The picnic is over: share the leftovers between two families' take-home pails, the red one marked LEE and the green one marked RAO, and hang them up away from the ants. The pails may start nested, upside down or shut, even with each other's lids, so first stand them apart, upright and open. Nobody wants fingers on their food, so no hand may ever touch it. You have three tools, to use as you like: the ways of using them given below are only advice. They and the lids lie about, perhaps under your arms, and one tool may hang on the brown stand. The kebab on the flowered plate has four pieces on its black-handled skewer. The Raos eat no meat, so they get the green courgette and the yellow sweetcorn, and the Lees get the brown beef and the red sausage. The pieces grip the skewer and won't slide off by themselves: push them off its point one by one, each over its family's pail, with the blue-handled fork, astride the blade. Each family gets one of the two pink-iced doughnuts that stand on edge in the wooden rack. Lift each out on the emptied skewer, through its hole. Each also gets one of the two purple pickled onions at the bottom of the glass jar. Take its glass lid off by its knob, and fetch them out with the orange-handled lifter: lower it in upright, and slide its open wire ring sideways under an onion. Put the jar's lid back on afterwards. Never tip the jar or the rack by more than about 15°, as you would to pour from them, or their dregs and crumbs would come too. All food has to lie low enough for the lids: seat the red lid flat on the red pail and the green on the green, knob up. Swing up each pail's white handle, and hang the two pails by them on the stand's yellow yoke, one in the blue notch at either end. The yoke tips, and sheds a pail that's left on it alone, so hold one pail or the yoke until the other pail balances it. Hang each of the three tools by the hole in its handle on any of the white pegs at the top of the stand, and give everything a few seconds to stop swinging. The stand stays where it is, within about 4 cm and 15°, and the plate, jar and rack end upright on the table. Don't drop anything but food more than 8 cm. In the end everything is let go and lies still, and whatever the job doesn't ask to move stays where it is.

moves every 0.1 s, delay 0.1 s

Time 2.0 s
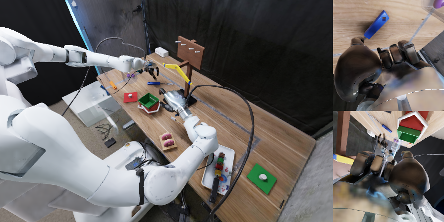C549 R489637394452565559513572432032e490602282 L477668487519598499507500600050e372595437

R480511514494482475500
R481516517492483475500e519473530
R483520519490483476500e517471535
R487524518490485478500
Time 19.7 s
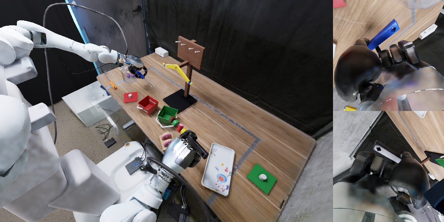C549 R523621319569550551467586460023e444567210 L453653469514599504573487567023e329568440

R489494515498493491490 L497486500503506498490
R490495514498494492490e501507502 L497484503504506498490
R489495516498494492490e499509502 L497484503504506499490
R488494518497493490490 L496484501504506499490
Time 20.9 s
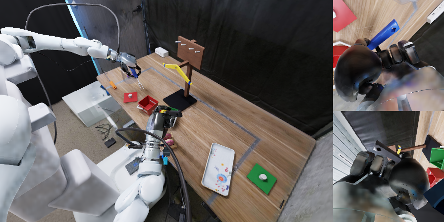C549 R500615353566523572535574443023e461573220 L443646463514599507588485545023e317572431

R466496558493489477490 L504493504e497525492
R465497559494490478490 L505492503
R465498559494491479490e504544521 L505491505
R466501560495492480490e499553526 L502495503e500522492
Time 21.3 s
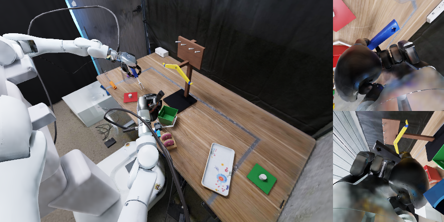C549 R486616376560512579565550443023e469584229 L444645463515599507588484545023e316577429

R467500561496493481490 Le499530489
R468501559496495482490 L502498500
R467502556496495483490 L501498502
R471502547497495487490 Le501519492
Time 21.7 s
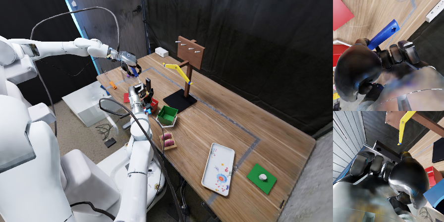C549 R472620402554502584582521446023e469604244 L444644464515599507588483545023e316583427

R477501539498496489490 Le501522491
R487500521499498494490 L505502492
R495499506 L508503485
L509505480
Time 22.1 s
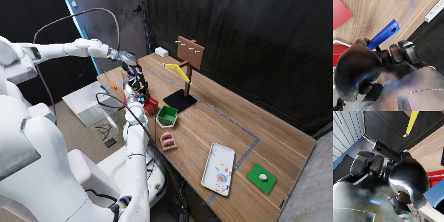C549 R466621412552499586585512449023e471611255 L445644463516598508588482545023e316586426

R499498501 L508505481
R499498501 L506504487
R500498500 L504503490
Re505496500 L502502494
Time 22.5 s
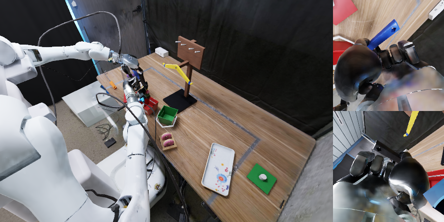C549 R466621412552499586585512449023e471611255 L448645457516598508588483545023e317588426

Re505497500 L501501496
hold
hold
hold
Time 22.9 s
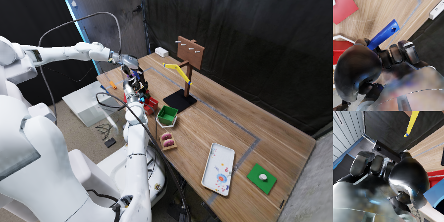C549 R466620412552499586585512449023e472611255 L448646456516598508588483545023e317589425

hold
hold
hold
hold
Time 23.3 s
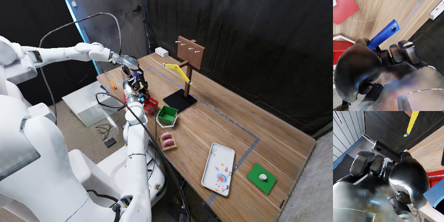C549 R466620412552499586585512449023e472611255 L448646456515599508588483544023e317590425

hold
hold
L504501499502500499490
L507501497504500498490
L506501495
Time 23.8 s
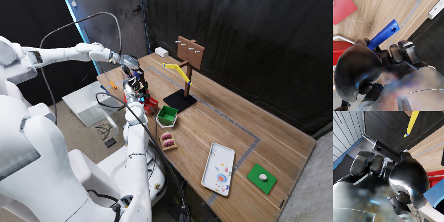C549 R466620412552499586585512449023e472610255 L449646456516598511588480544023e317591425

L504502493
L503502494
L503502494
L502502494
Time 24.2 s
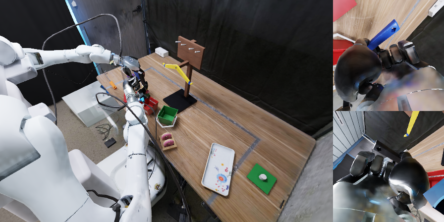C549 R466620412552499586585512449023e472610255 L451646454517598511588480544023e318592424

L503502494
L503502494
L501502496
hold
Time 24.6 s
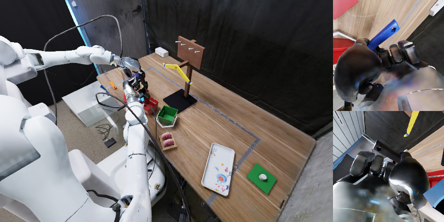C549 R466620412552499586585512449023e472610255 L452647452517598511588480544023e318593424

hold
hold
L502502494
L505503490
L508504483
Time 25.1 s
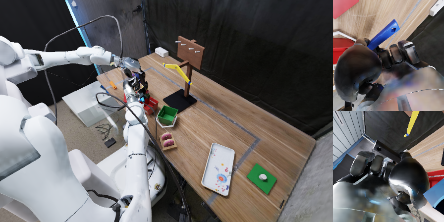C549 R466620412552499586585512449023e472610255 L452647451517598512587480544023e319594424

L509505481
L510505478
L511505477
R497498498 L505501483
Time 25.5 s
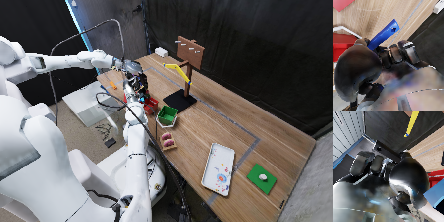C549 R466620412552499586585512449023e472610255 L456649444517598512587480544023e320597422

R494497495 L498498488
R496499496 L497503497502500501490
R500501498 L498510501505499502490
L500517504504499502490
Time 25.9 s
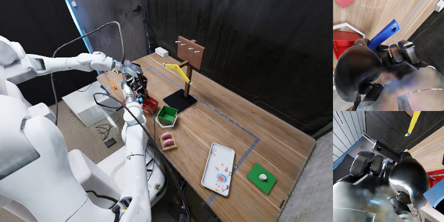C549 R465619411551499586585513449023e472610254 L456650441516598515587479544023e321599421

L500521502
Re504496500 L500522505
Re505496500 L499523505
L500513503
